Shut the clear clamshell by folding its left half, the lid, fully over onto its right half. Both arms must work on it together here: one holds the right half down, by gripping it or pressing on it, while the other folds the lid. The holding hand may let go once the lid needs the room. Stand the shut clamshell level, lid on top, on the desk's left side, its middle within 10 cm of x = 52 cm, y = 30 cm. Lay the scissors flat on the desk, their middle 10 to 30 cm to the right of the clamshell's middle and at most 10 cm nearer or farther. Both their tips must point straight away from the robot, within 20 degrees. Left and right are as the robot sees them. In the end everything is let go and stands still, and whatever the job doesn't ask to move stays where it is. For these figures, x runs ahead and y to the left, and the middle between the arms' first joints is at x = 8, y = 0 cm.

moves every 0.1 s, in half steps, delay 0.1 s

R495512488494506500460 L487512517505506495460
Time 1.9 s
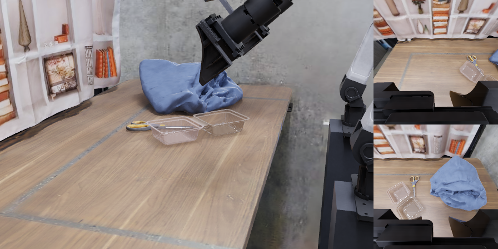C517 R545553604429567521528500596073 L509549483425563519525500597074

R490522475490514499460 L475524533512512493460
R485538461482522499460 L462540552518518486460
R486556455478528497463 L457558563522522479462
R491568463477530492484 L462556561522520479484
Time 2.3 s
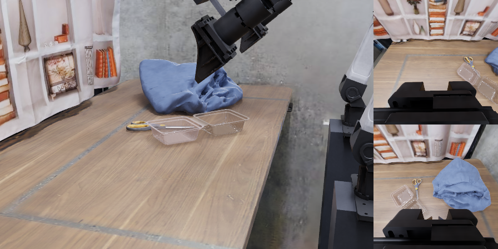C517 R542551600426564521531505595008 L504552488427563526529494595008

R495586462475534485500 L464552561526522480500
R493590461475536485500 L464546563527522482500
R495586464476534488500 L464544559525522484500
R497586464476534488500 L465550563524524479500
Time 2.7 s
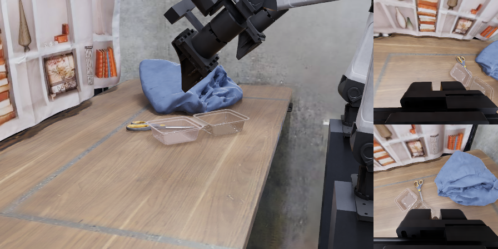C517 R539557593428566523542515589000 L497559497435565540538481591000

R495586464474536487500 L463552565526524478500
R497584464476534488500 L464548559525522482500
R497586462476534488500 L468552560526522480500
R498586460476536490500 L466550562526524480500
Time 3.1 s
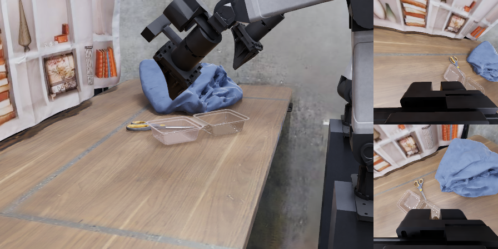C517 R536563586432569524554524581000 L490566506446564554545468583000

R497582464478532488500 L466548560523522481500
R499586463478534488500 L468552560524522479500
R497586462478534488500 L468554562526524478500
R499582463480532489500 L468550560526522480500
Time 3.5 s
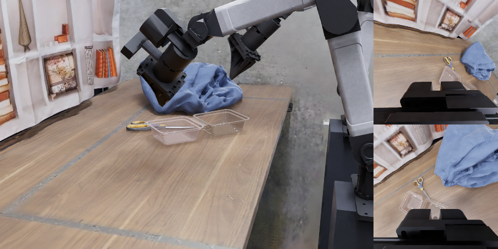C517 R532569579435572525564533570000 L483572515456561566550455574000

R501584463478534488500 L472554563526524480500
R499584463478534490500 L471554565526524478500
R501580465480532491500 L472550561523524481500
R503578470482530489500 L479560559524526477500
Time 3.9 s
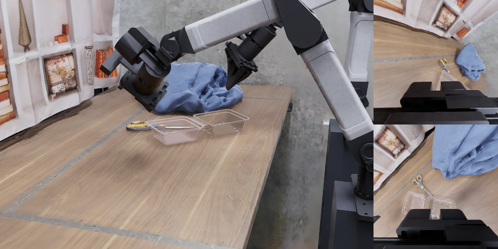C517 R529576572439575526572539557000 L475578523468555577553443563000

R505574472484528490500 L484566562527528476500
R507566479488524491500 L495564554522524477500
R511554490492518490500 L509570546521524474500
R515544500496512491500 L516564541520522476500
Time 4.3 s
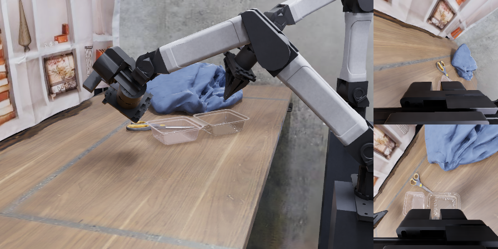C517 R527581567442577526578543545000 L469585531479547586555433550000

R516540504501508490500 L517560537519522480500
R518540502501504490500 L519558532517520482500
R518540502503504488500 L518548527512516484500
R518540502503504488500 L517544523510514486500
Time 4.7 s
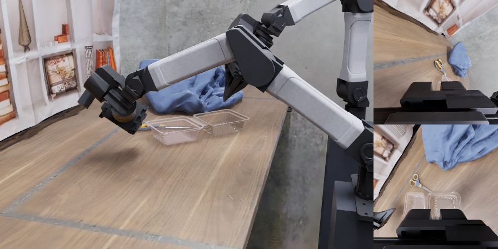C517 R527581567443578526579544542000 L468591534489540591554425539000

R518538502503502488500 L517540521509512488500
R516530502502500492500 L518542519507512487500
R510516502 L520548517508510485500
R504506501 L518550517508510485500
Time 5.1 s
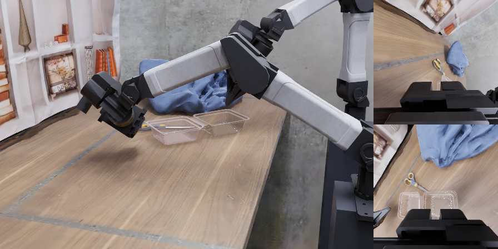C517 R529586567446580528581541541000 L468593536493536593554423534000

L518552517506510485500
L519548515505510487500
L519540513503508488500
L520534511501506490500
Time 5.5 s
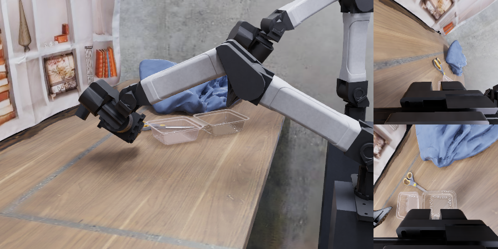C517 R529586567447580528582540542000 L468595537497533594553421530000

L516530510500506492500
L516532510500506492500
L516532510500506492500
L516534508500504492500
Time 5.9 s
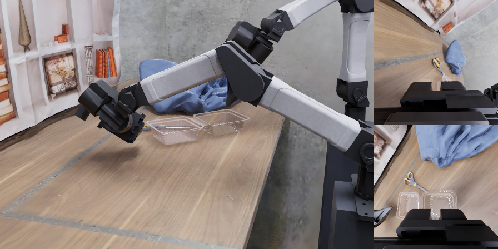C517 R529586567446580528581540541000 L469596538498533595553420529000

L511524505500502494500
L506512501
L502506499
L501506496
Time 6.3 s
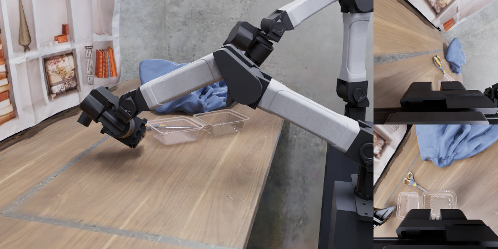C517 R529586567446580528581540541000 L470599539500533595551419528000

L503506497
L503506497
L503506497
hold
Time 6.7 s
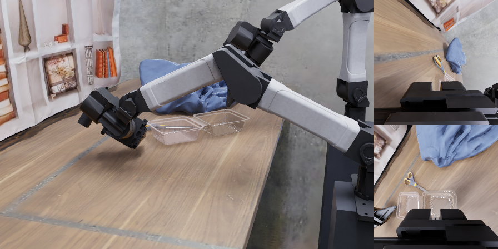C517 R529586567446580528581540542000 L471599539501533595551418528000

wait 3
L498496500
L498496500
L498496500
L498496500
L498496500
hold
R498524501
R495548505
R500570508
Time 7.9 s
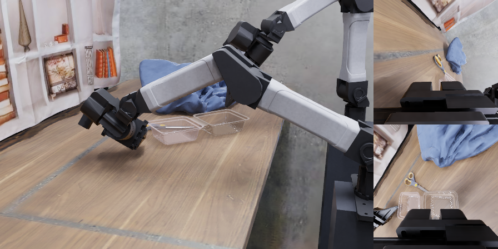C517 R528587567444578527580543542000 L471600539501533594550418528000

R504582509500500492500
R506558508500500492500
R502548509500502494500 L507500504
R496540509 L515500508
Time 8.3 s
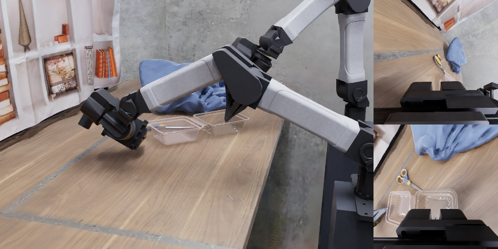C517 R528598567446579528581541542000 L471600539501533595550418528000

R496546509 L520500509
R503540511 L516482512
R504530509 L514464518500502506500
R500520506 L517466523500502506500
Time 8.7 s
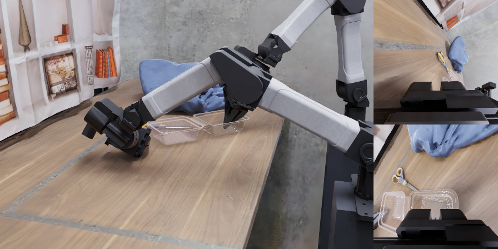C517 R528603568446579528581541542000 L473605538501533594547417529000

R499520506 L519468523500502506500
R502522507 L519468521500500506500
R502522507 L516468518500500506500
R504524507 L516470518
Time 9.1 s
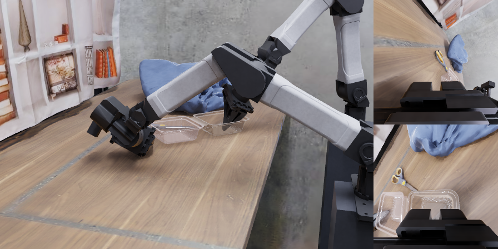C517 R527604568445578528581542542000 L476605540501533594548417528000

R504526507 L514470518
R509526506498500493500 L511470515
R511526507498500491500 L507470512
R513526507498500491500 L503470511
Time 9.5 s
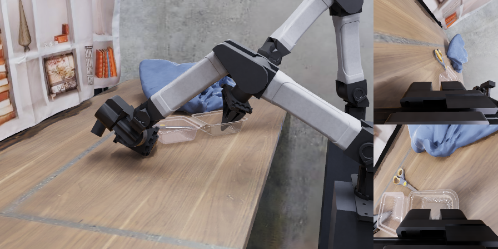C517 R526604568443578528580543542000 L478605541501533594548417529000

R513526507498500491500 L501470511500502506500
R513526507498500491500 L501470511500502506500
R513526505500500492500 L501470511500502506500
R515524506502500490500 L502470509
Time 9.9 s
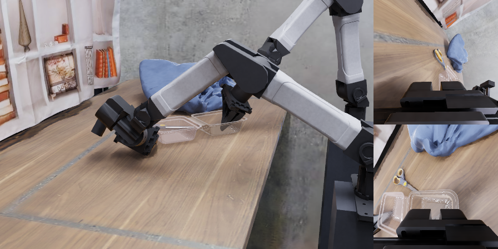C517 R525604568443578527580544541000 L478605542501533594548417529000

R515524506502500490500 L500476506
R515524506502500492500 L500488502
R515524506502500490500
R515524506502500490500
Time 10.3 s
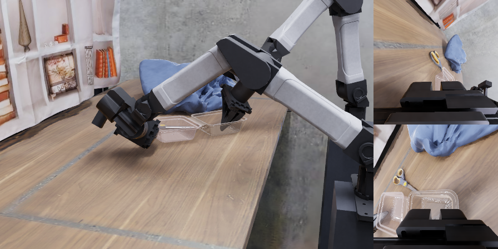C517 R525604568443578527580544541000 L478601543500533594550418528000

R515524506502500490500
R515524506502500490500
R519522507502500490500 L506500508
R523520508502500490500 L511498513
R521520507502500490500 L513492514
R521520507502500490500 L516486512
R521520507502500492500 L517470513
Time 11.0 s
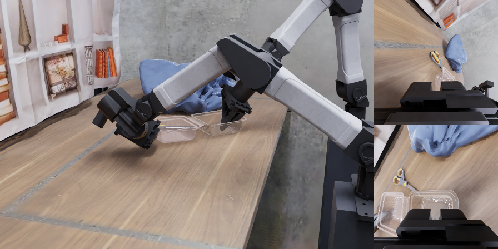C517 R525604568443578527580544541000 L478601543499534594551419529000

R521520507502500490500 L521456514
R523522508502500490500 L521446516503502497514
R521522507502500490500 L523442516503504495513
R521520507502500490500 L531436518499508498525
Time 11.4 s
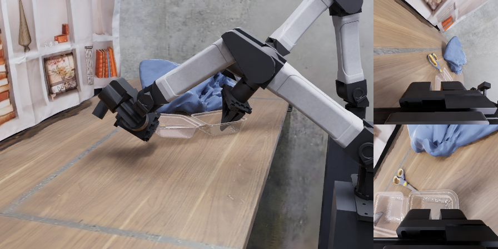C517 R525604568443578527580544541000 L477595543496535594553421531008

R521520507502500490500 L542430523495516497512
R521522507502500490500 L551420534495520505522
R519522505502500492500 L558414548496526516513
R519520505502500492500 L572420557496526517507
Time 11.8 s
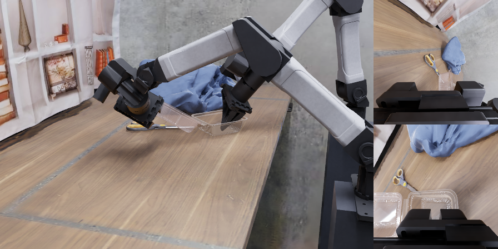C517 R526604569443578527580544541000 L480585542497541591551422537037

R519520505500500492500 L577436563494524517500
R519522505500500492500 L567466554493518513500
R519522505502500492500 L561486546487512511500
R519520505502500492500 L551500536483506508500
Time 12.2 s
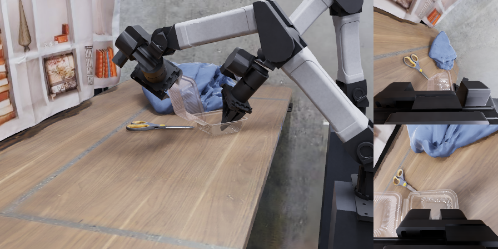C517 R526604569443578527580544541000 L492570550505542591561427530040

R520520503502500490500 L543508525482504508500
R520520503501500490500 L527516515486500507500
R520520503500500492500 L518520509486500507500
R520520503502500492500 L516520504486498507500
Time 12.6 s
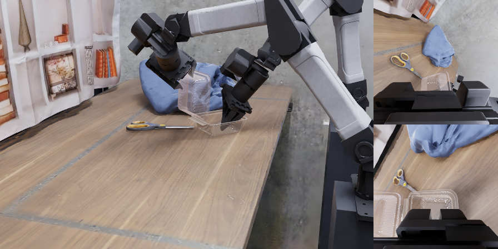C517 R526604569443578527580544541000 L500566556508547588566431531040

R520522503502500490500 L517518506486500507500
R520520503502500490500 L517518506486500505500
R520520503502500490500 L516518504489500503500
R520520503502500490500 L504518499491498504500
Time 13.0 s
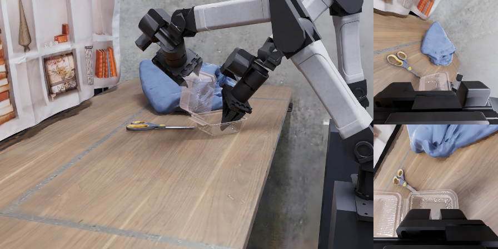C517 R526604569443578527580544541000 L504566558508550586568434532040

R520520503502500492500 L502518499488498505500
R520520503502500492500 L506518500486500507500
R520520503501500490500 L508516502485502509500
R520522503501500490500 L501516504487502511500
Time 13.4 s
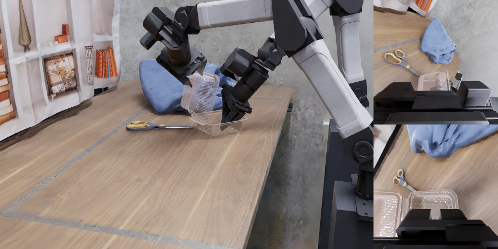C517 R526604569443578527580544541000 L507566558510553584568435533040

R520520503502500490500 L488514499491498512500
R520520503502500490500 L480514497493496511500
R520520503502500490500 L479514495494496509500
R520520503501500490500 L479514495494496509500
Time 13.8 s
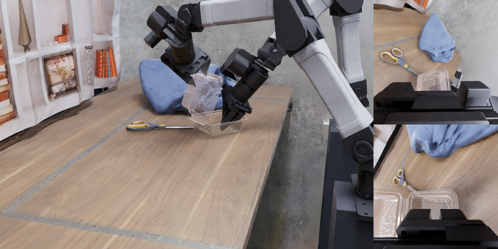C517 R526604569443578527580544541000 L509566559510556582570437534040

R520520503501500490500 L481514495494496509500
R520520503502500490500 L481514495494496507500
R520520503502500490500 L483512496495496505500
R520520503502500490500 L484512496495496505500
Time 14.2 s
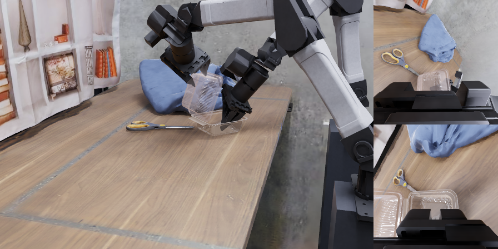C517 R526604569443578527580544541000 L508566559509556582571439534040

R520520503501500490500 L488514497
R520520503502500490500 L492514498
R520520503502500490500 L494514499
R520520503501500490500 L494514499
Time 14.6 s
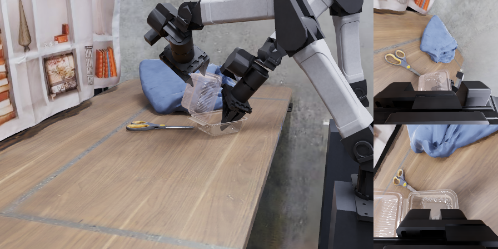C517 R526604569443578527580544541000 L507566559508557582572440535040

R520520503501500490500 L494514499
R520520503502500490500 L496512499
R520520503502500490500 L498512501
R520520503502500490500 L498512501
R520520503502500492500 L498512500
R520520503501500490500 L498514500
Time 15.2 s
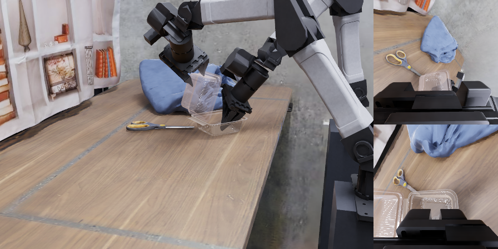C517 R526604569443578527580544541000 L507565559507557582572441535040

R520520503501500490500 L500512500
R520520503502500490500 L500512500
R520520503502500490500 L500512500
R520520503502500490500 L500512500
R520520503502500490500 L500510500
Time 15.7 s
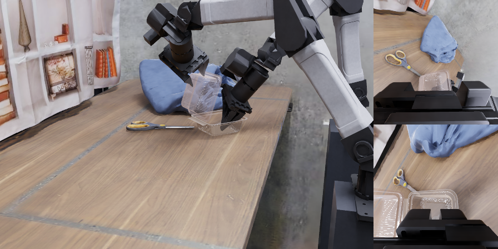C517 R526604569443578527580544541000 L507566559507557582572440535040

R520520503501500490500 L500510500
R520520503502500490500 L499510498
R520520503502500490500 L499510498
R520520503502500490500 L499510498
R520520503502500490500 L498510500
R520520503502500490500 L499510498
R520520503501500490500 L510496509499500498514
R520520503501500490500 L520484519497500495514
R520512503502500490500 L518480517499500496505
R520504503502500490500 L518474517
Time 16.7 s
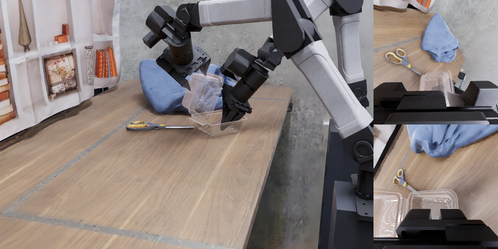C517 R526604569443578527580544541000 L507567560508559581571440537055

R501476502502500492500 L516476512503500497500
R487450501502500492500 L515474508503500495500
R473438499 L513472507503502495500
R465410499498498508500 L515472508506502493500
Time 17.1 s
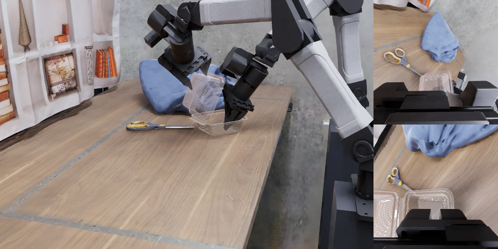C517 R529604570450582528583536542000 L508567560508560580571440538054

R463386499497500514500 L516470510508504494500
R469368498498500518500 L518466509508504494500
R464374495496500524500 L518462509508504494500
R475368502497490528500 L518460511509504496500
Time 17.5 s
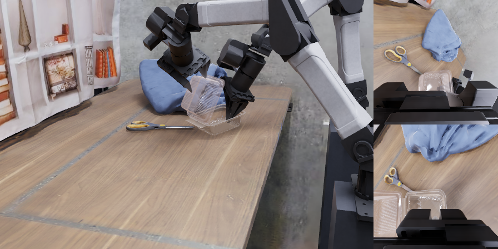C517 R530598571456585529586530542000 L508568560509562578569440540054

R497370512499480527500 L516462510511504499500
R517368521502472523500 L516470508509504496500
R511390513503476521500 L513474505507504498500
R532428518504472516500 L511476505506502500500
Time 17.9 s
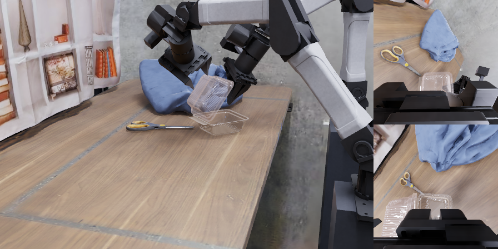C517 R531584574448581525580536548000 L509567561511560579568438538054

R552458523505470512500 L509478504504502499500
R564466531507468512500 L511482505
R544458521504472516500 L507484504
R531466510504472516540 L510492502500502500493
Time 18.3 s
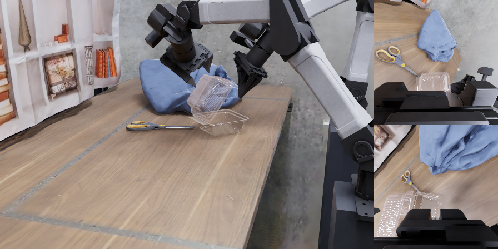C517 R541582580445581521573535558000 L510565562513558580568436536054

R524478502504476516540 L512498503500502500493
R525486500503478513540 L512502503
R520484501503482511540 L512506503
R512478501503486513527 L512508501498500500500
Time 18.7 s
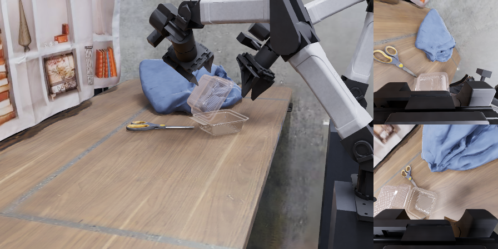C517 R547584581442580516566535566053 L512565564514558581568436534048

R506474500502488515515 L514512495
R506472501502490515500 L512510495
R504472501502490515500 L512510495497500497500
R504474501502490515500 L512506495
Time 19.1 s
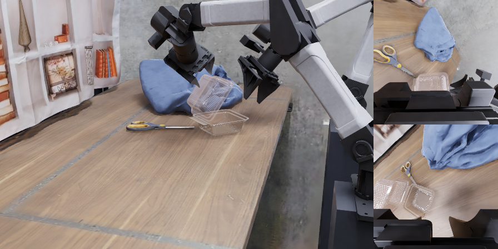C517 R550586582441579513562535570075 L513567565515558580568435534047

R502474500502492515500 L512504495
R498472500501494513500 L510506494
R494466499501496513500 L508506492
R490464499500498515500 L508504492
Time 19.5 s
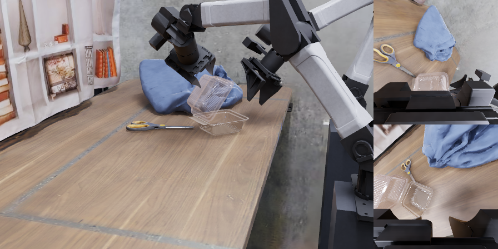C517 R552587582440579511559535573074 L513567565515558580567435534047

R490464499500500515500 L506502491
R490464499500500515500 L506500491
R490466499501500513500 L506498493
R490472499501500511500 L503496495
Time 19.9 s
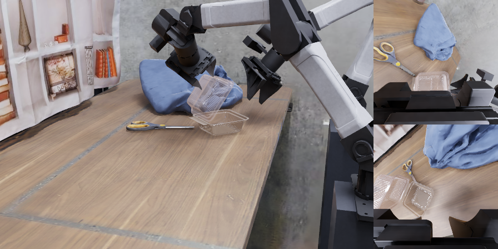C517 R551586582438578511558536573074 L514568565516558580567434535047

R492482500500500506500 L500494498
R492486500
R494488500
R494488500
